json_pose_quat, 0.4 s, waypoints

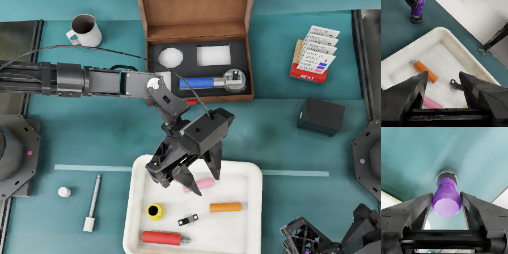R -203 -221 81, 4 -2 -100, -84 -54 -2, 37. L -74 -26 177, -66 -46 -60, -68 70 22, 41. Camera -159 -11 792, 30 3 -95, 2 -100 -2
{"right": {"position": [-0.203, -0.221, 0.081], "rotation": [0.000, 0.878, -0.478, 0.022], "gripper": 0.037}, "left": {"position": [-0.074, -0.026, 0.177], "rotation": [0.441, 0.381, -0.809, 0.074], "gripper": 0.041}}

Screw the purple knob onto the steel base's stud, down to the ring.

{"right": {"position": [-0.204, -0.219, 0.078], "rotation": [0.003, 0.860, -0.510, 0.023], "gripper": 0.000}, "left": {"rotation": [0.440, 0.381, -0.810, 0.073]}}
